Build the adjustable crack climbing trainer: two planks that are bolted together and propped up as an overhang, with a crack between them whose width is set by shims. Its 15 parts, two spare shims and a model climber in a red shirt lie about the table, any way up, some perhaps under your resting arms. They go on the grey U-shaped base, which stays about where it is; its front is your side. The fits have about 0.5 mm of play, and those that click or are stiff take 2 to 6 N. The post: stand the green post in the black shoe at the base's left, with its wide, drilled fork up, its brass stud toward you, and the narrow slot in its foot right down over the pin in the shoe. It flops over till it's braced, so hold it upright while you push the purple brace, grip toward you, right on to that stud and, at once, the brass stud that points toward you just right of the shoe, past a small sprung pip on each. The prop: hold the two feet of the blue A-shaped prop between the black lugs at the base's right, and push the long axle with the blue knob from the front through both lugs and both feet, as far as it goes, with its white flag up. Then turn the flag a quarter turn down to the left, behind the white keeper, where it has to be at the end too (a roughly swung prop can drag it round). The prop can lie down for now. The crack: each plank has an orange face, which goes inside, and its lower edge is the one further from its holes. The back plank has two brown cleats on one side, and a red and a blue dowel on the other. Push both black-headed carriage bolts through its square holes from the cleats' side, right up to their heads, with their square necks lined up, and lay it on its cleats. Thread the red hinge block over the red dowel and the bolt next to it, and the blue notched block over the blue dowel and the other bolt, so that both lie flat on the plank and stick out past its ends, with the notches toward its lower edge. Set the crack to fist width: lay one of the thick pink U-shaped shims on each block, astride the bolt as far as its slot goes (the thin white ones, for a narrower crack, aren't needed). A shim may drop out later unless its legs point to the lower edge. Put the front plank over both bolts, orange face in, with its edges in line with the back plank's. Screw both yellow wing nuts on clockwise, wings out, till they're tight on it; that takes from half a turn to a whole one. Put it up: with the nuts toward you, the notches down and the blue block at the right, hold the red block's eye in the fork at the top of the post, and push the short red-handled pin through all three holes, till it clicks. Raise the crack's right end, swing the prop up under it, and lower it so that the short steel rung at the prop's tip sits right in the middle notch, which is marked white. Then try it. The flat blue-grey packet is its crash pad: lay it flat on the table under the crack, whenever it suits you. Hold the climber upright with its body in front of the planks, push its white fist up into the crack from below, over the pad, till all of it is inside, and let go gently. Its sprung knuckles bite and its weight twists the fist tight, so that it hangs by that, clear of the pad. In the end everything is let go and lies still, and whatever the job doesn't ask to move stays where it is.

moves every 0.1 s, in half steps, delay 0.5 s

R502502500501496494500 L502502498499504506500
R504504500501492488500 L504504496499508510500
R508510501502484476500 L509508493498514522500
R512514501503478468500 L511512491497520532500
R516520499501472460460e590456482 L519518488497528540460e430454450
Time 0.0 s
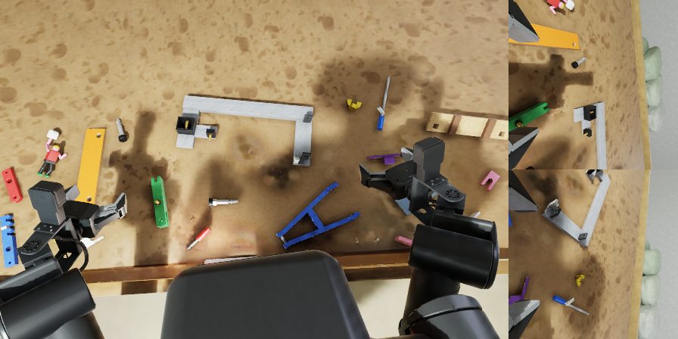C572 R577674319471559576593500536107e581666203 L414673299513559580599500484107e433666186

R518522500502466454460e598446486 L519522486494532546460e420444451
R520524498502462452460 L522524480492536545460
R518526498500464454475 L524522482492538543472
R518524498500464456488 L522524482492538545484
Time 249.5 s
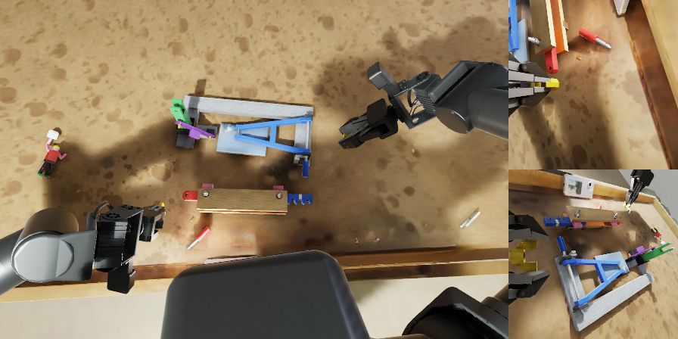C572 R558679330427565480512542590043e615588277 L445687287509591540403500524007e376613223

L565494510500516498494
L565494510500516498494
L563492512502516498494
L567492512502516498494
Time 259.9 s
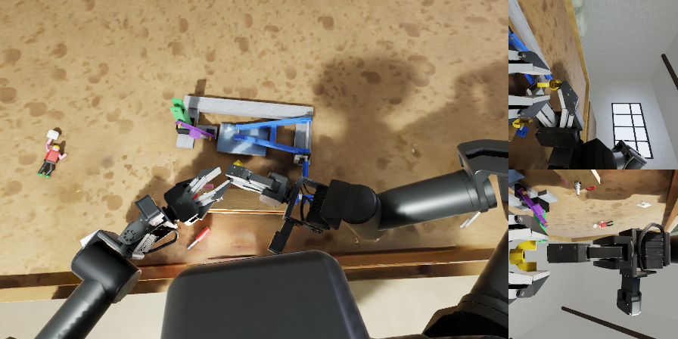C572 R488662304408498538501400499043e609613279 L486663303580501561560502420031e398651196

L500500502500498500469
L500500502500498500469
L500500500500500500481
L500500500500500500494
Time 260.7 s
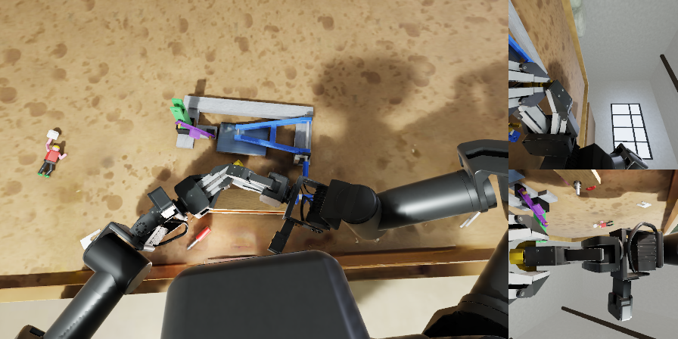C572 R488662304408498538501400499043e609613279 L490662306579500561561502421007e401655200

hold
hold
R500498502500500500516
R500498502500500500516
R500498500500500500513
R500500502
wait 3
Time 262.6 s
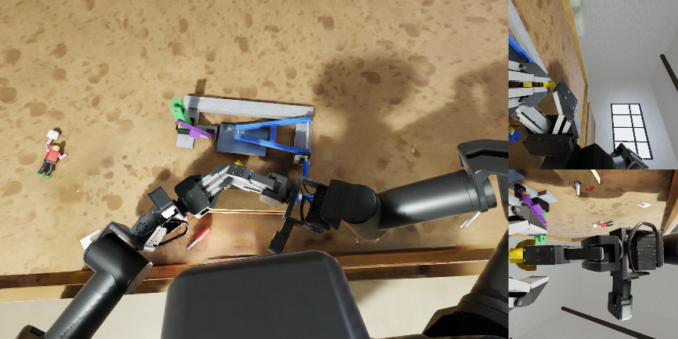C572 R488662304407498538501400499058e610613279 L490663306579500561561502421007e401655200

R585502495 L488510499498500528494
R576502507 L484514499497502540494
R555502511 L480516496498506550494
R539502509 L476516496499510554494
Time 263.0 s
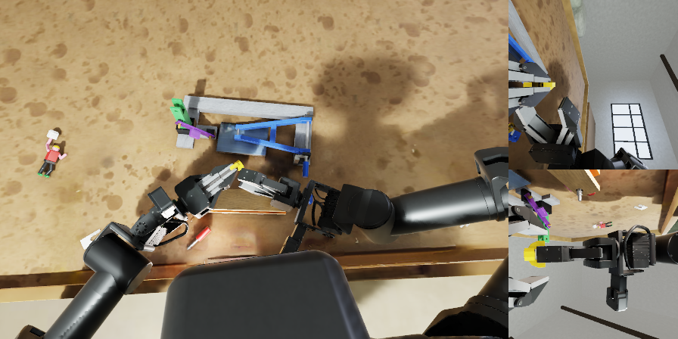C572 R496662301407498537501400498058e615611274 L490663306579501561561502421007e401654200

R520500504 L476514496497512556494
R508500503 L478514496495514556494
L480510500495518554494e489482575
L480510502495520554494e497484586
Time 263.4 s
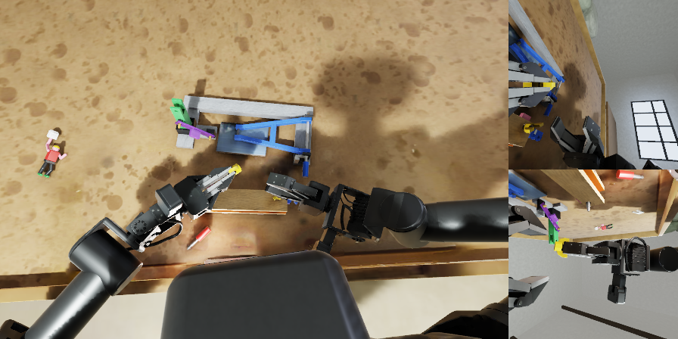C572 R510662299407498537501400499058e625607263 L488666305578521559558513420007e395649203

L482508502495522552494
L484508501494524550494
L482510502492526549494
L482510504490528549494
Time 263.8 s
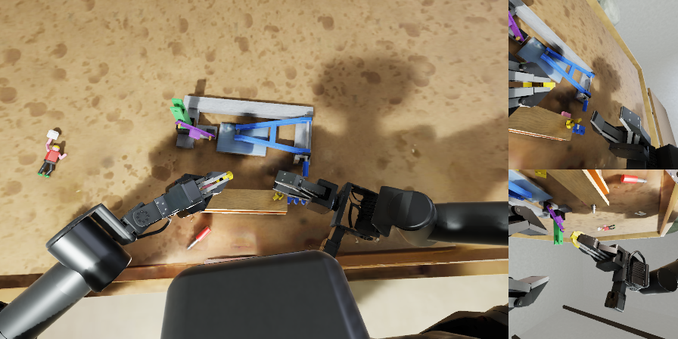C572 R514662300407498538501400499058e627606260 L483672303567554550541529414007e388642214

L477510506488528549494
L477510506486530547494
L475512508484530543494
L475512508482530541494
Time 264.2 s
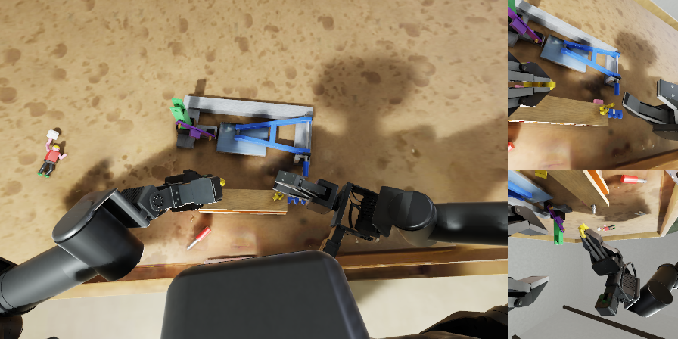C572 R514662300407499538501400499058e627606260 L478677301549580535514533406007e388636233

L479510506485526535494
L485508509488520527494
L489504507490514519494
L492502505495510512494
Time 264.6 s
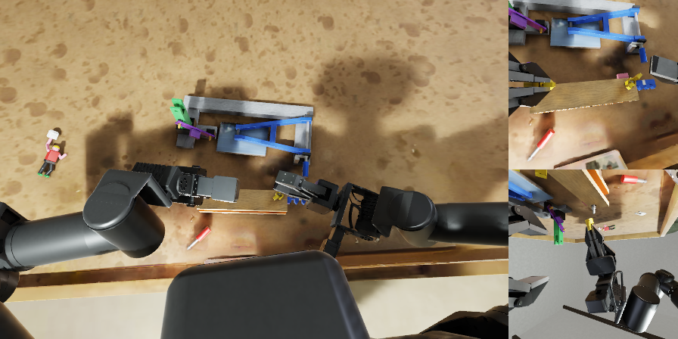C572 R514662300408498538501400499058e627606260 L474681299525596515484520403007e392625253

L496500504497504506494e506500505
hold
hold
hold
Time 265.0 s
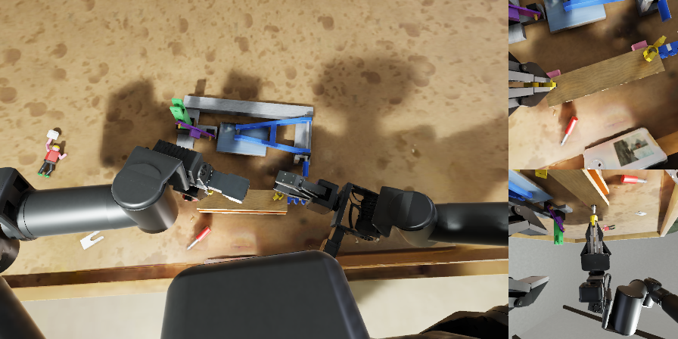C572 R514662300408498538501400499058e627606260 L470684299504600501465502406007e397616263

hold
hold
hold
L500504500
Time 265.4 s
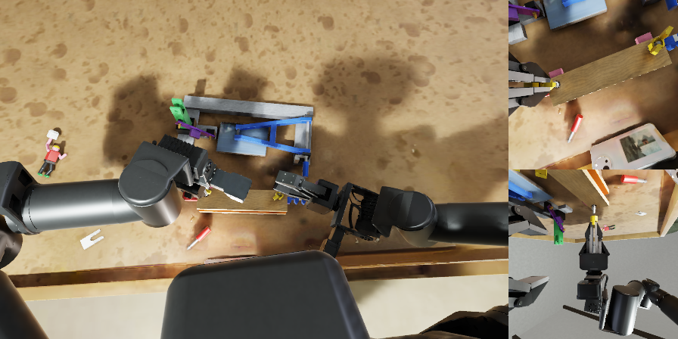C572 R514662300408498538501400499058e627606260 L469684300500600499462499407007e399615265

L500508500502500498494
L500510500
L498510498
L498510500
L498512500
L498512500
L500510498
L500510498
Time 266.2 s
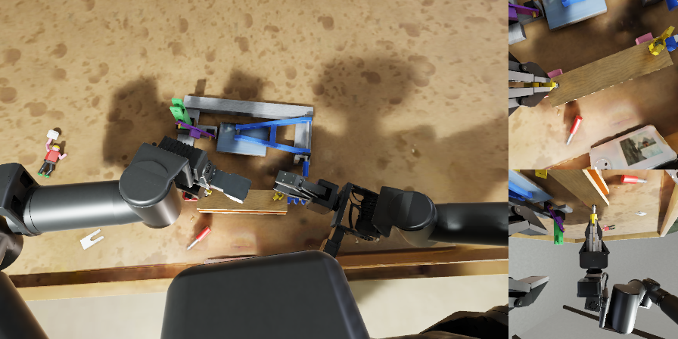C572 R514662300408498538501400499058e627606260 L470685300501600500462500407007e398616265

L500512498
L500512500
L500512500
L500510500
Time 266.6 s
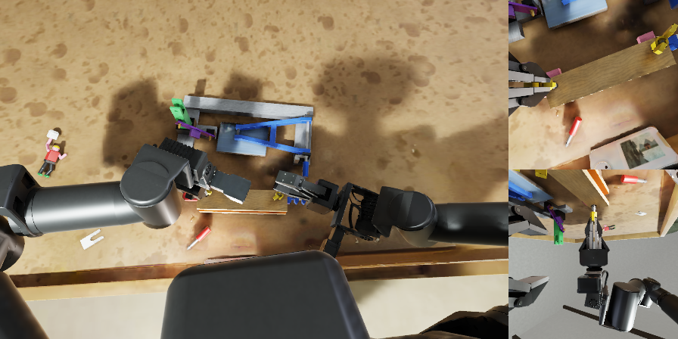C572 R514662300408498538501400499058e627606260 L469687300501600500462500407007e398617264

L500500500
hold
L500500500
hold
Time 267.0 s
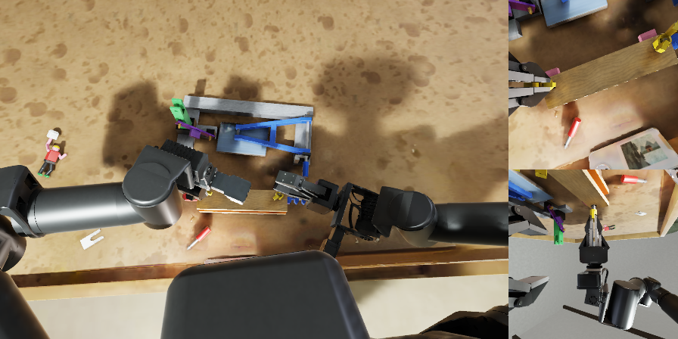C572 R514662300408498538501400499058e627606260 L469689300501600500462500407007e399617264

R500502500505500494500
R502502500507500489500
R502504500516498477500
R502504500525498466500
R502500502532496461466
R502498500534492457466
R502496502534490455476
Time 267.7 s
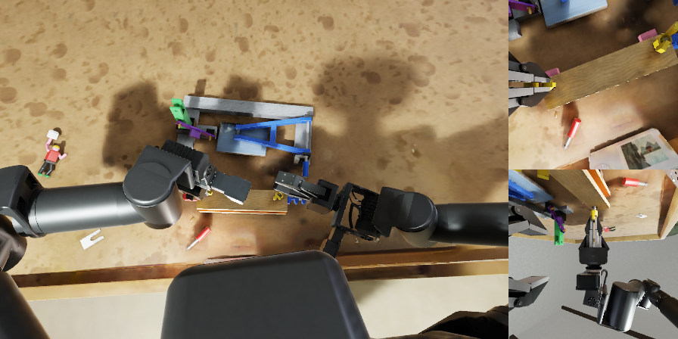C572 R514663300407502538497400496058e628605259 L470689300501600500462500407007e399618264

R502492502534488455493
R502490502534484457500
R502488502532480457500
R500488504532478457500
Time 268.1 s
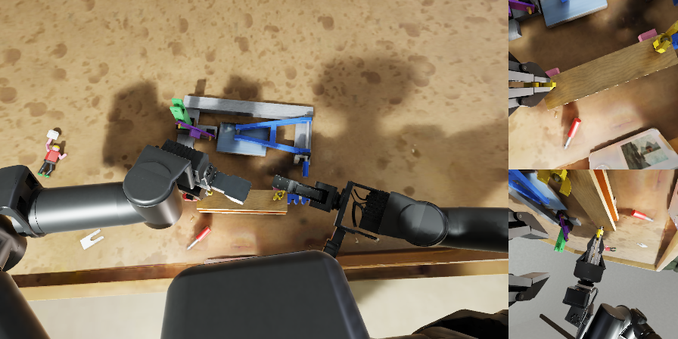C572 R514664300409518537472407477040e630603255 L470689300501600500462500407007e399618264

R499484506534476457500
R498486504530472456500
R498486504528468458500
R498488504528466458500
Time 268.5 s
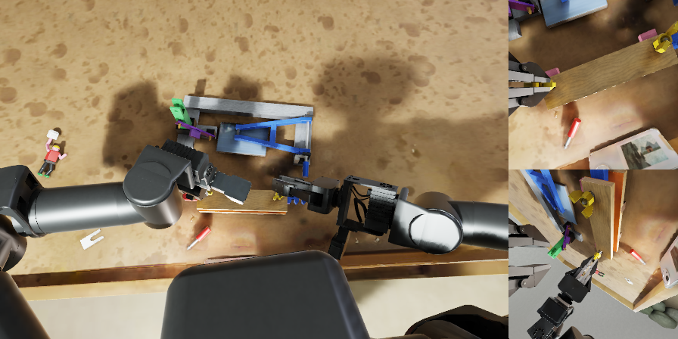C572 R515665299415541534447429453025e631599252 L470689300501600500462500407007e399617264

R500490502528464458500
R498492502526462458500
R500496504522460458500e438420561
R500500504520458460500e429418556
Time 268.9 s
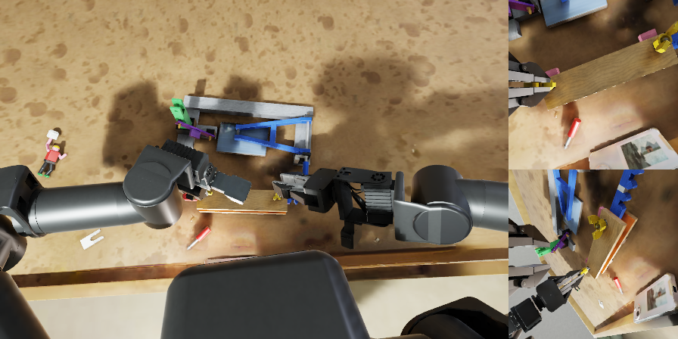C572 R516664299426560530440461430025e629593257 L470689300501600500462500407007e399617264

R502502504518458459500
R502506502515456461500
R500508504513454463500
R502514502509452463500
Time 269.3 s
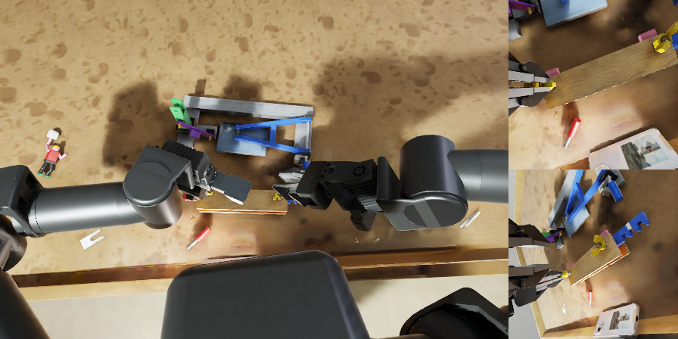C572 R517664298442578523457494410025e619580269 L470689300501600500462500407007e399617264

R502518502507452462500
R502524500505452464500
R500528500503450466500
R500534498499450468500
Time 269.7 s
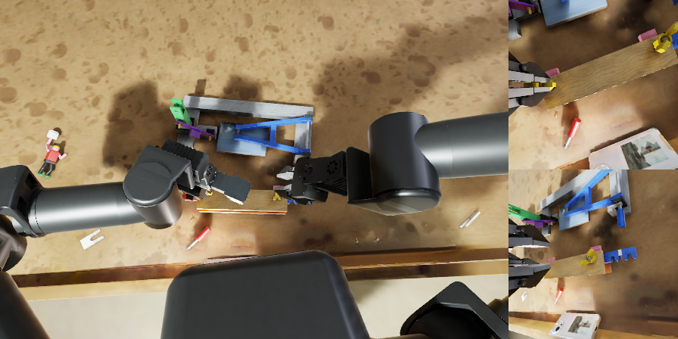C572 R517665298457589517484511402025e606568278 L470689300501600500462500407007e399617264

R502538496497452470500
R504538498496462476500
R504534498494470479500
R502526498495478486500
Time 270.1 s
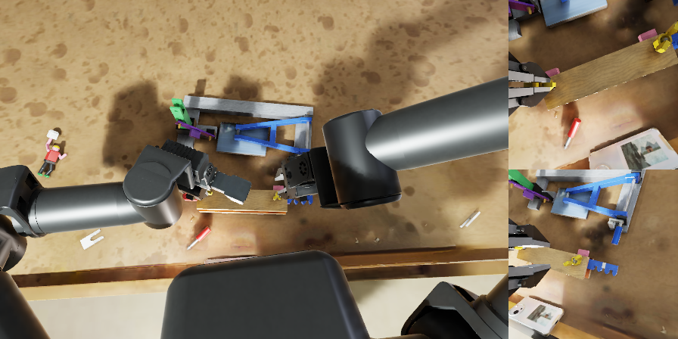C572 R518670299479598508528514405025e587560285 L470689300501600500462500407007e399617264

R500518498497486492500
R502510498498494496500
R502504500
hold
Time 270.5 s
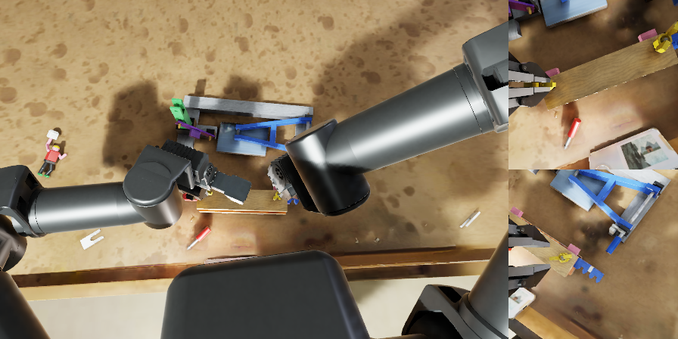C572 R519677298496600501557503418025e574559288 L470689300501600500462500407007e399617264

hold
R500514500
R498528500
R500536500
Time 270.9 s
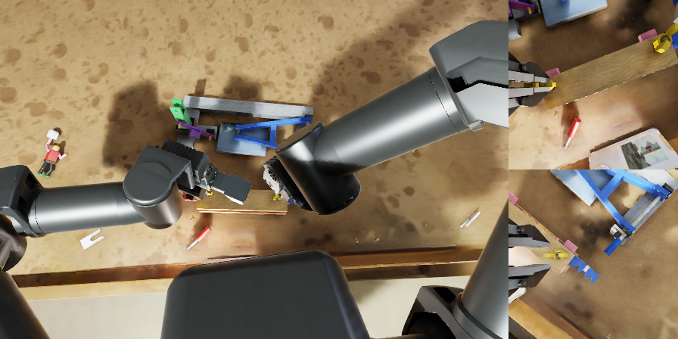C572 R519679298500600500561500421025e570560289 L470689300501600500462500407007e399617264

R500538500500502498500
R502536498e500542518
R500532498e507542517
R498526496
R498522498
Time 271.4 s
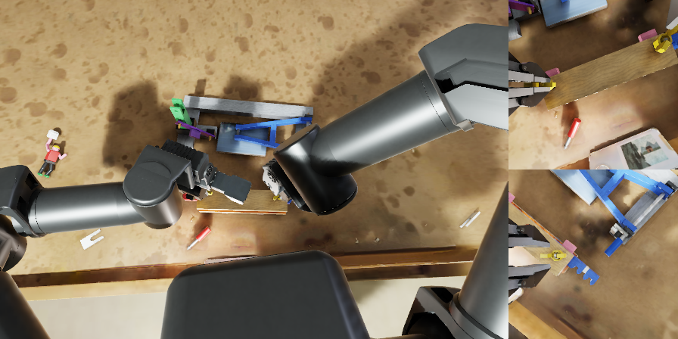C572 R519682298500600500562500421025e569562291 L470689300501600500462500407007e399617264

R500512500
R500506500
R500502502500500500475
R500500502500500500475
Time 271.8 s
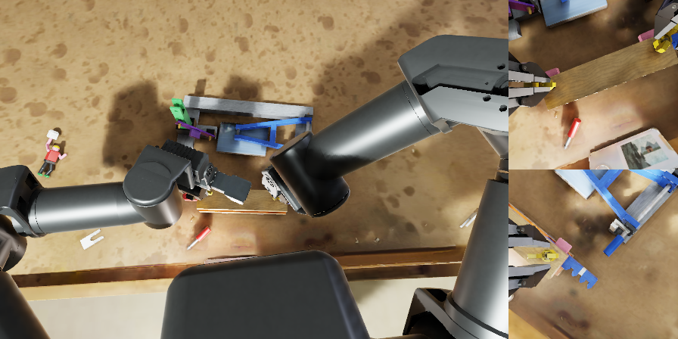C572 R519689298500600500561500421025e568569294 L470689300501600500462500407007e399617264

R500500500500500500486
R500500500500500500494
R500500500500500500493
R500500500500500500493
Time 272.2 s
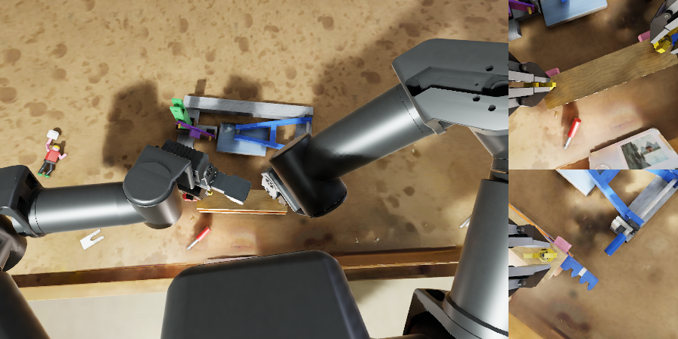C572 R519691298500600500561500421019e568571295 L470689300501600500462500407007e399617264

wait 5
L500500500500504500494
L500502500500512500494
L498502500500516500494
L498500500500540500494
L498500502502562500494
L496500504502568500494
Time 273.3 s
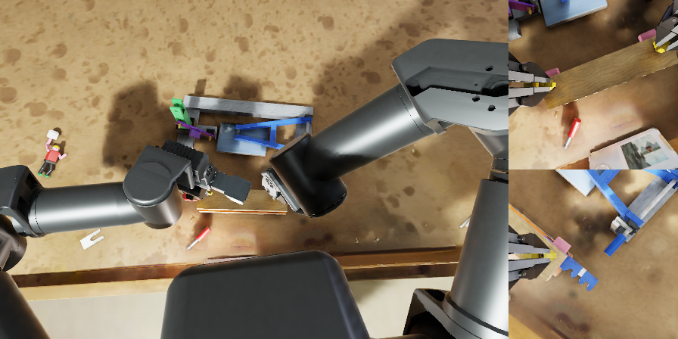C572 R519691298500600500561500421007e568571295 L470689300501600500462500408007e399617264

L498500504502566500494
L497500506502566500494
L497502506502568500494
L497502506502568500494e511496513
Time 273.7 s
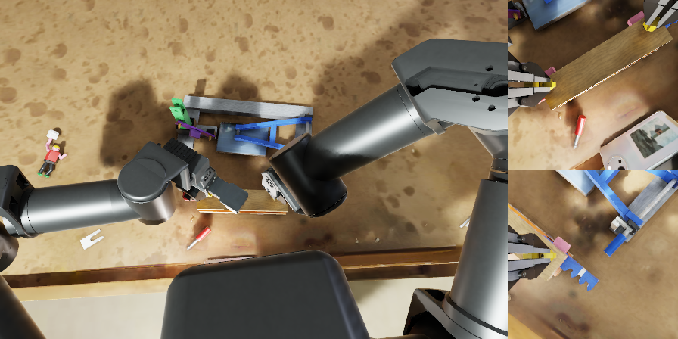C572 R519691298500600500561500421007e568571295 L470690300501600499436500423007e397614263

L497500506502566500494e517498516
L499504506502566500494
L501502506502568500494
L499502506502566502494
